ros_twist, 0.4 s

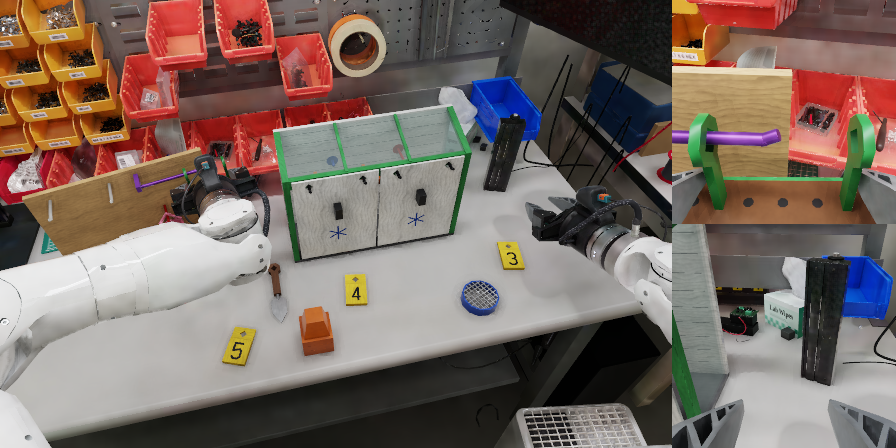R 579 -402 152, 93 19 -33, 20 -98 0, 46. L 672 216 199, 89 30 -35, 33 -94 3, 77. Camera -8 10 774, 69 -3 -73, -8 -100 -3

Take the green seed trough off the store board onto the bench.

right_twist: {linear: {x: 0.000, y: 0.000, z: 0.000}, angular: {x: 0.00, y: 0.00, z: 0.00}}
right_gripper: {position: 0.045}
left_twist: {linear: {x: 0.009, y: -0.027, z: 0.000}, angular: {x: 0.00, y: 0.00, z: 0.00}}
left_gripper: {position: 0.037}
